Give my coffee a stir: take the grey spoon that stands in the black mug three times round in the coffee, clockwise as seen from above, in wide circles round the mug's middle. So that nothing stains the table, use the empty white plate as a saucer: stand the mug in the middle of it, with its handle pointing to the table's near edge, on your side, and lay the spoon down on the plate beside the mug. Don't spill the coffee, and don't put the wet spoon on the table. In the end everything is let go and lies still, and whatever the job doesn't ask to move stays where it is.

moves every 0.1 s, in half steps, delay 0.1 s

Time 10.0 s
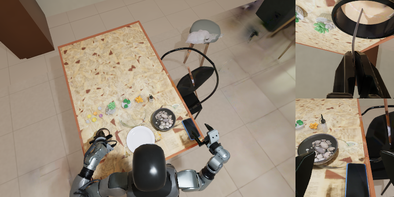C565 R567721311456529585589507545082e563729243 L432738311476567570414519452003e425705235

L520504503495504503498
L520500492498506501498
L520496483503506501498
L513492482503506501498
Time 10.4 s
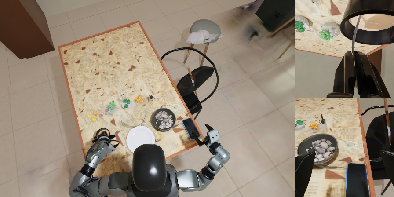C565 R567721311456529585589507545082e563729243 L436740309478571567412515455003e424704237

L502484486506506503498
L491484482506504503498
L486484482506502503498
L478482489507498505498
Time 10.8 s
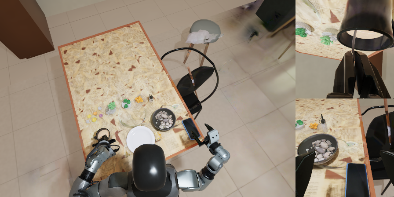C565 R567721311456529585589507545082e563729243 L436740304480572567411516457003e425704231

L471484492507496505498
L468486494505494504498
L466488504505492504498
L464490509504492503498
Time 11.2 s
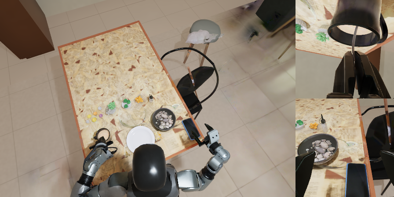C565 R567721311456529585589507545082e563729243 L432739302478570567412515455003e426703227

L465494511503492501498
L469494518503494501498
L473494525
L478494527
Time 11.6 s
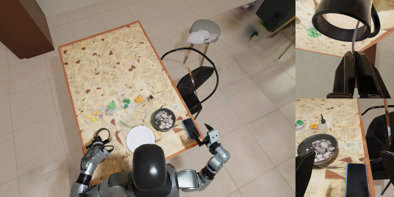C565 R567721311456529585589507545082e563729243 L427739304474570567414515451003e426703228

L486498530
L494498532500502500498
L499498532500504500498
L505498527500506500498
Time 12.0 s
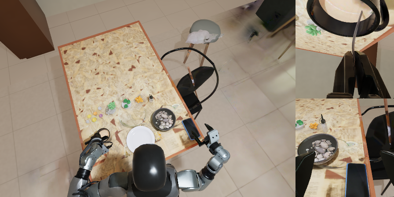C565 R567721311456529585589507545082e563729243 L425739309475570567413514452003e424702233

L514498527502508499498
L517496525503508501498
L523496518503510501498
L526496511503510501498
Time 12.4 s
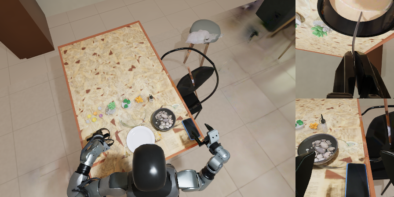C565 R567721311456529585589507545082e563729243 L428739313478570568411515457003e423701237

L529492508503512501498
L528490501503510501498
L526490493503510501498
L524490490504508503498
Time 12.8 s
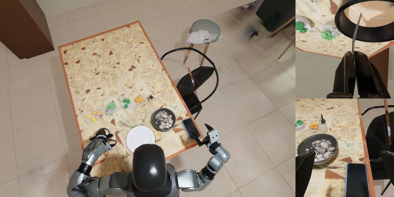C565 R567721311456529585589507545082e563729243 L434740312484571569409515463003e423701238

L515486485504506503498
L509486482506502503498
L503486480506502503498
L495484482507500505498
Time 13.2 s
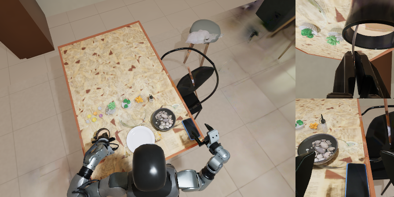C565 R567721311456529585589507545082e563729243 L437740308486572568408516465003e424701234

L486484482505498506498
L483484484505496504498
L477486490506494503498
L469486493506492503498
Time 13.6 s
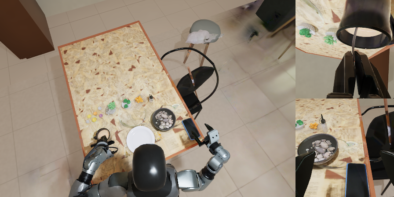C565 R567721311456529585589507545082e563729243 L436740303484571569409516463003e425702229

L468488494505492504498
L463490503505492504498
L463492510504492503498
L462494513502494504498
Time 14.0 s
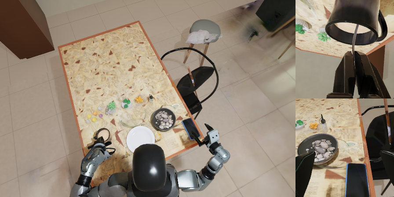C565 R567721311456529585589507545082e563729243 L431739302481570569410516459003e426702226

L468492521
L474492527
L477494530503498501498
L488500529
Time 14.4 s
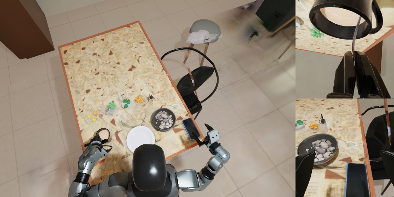C565 R567721311456529585589507545082e563729243 L426739305478570568411514457003e425701229

L497498533502502499498
L501496533
L508498528500506500498
L516498526502508499498
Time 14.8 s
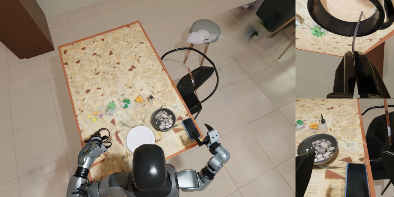C565 R567721311456529585589507545082e563729243 L426739310480570569410514459003e424700234

L519496524502510499498
L523494515502510499498
L527494509503510501498
L530494505503510501498
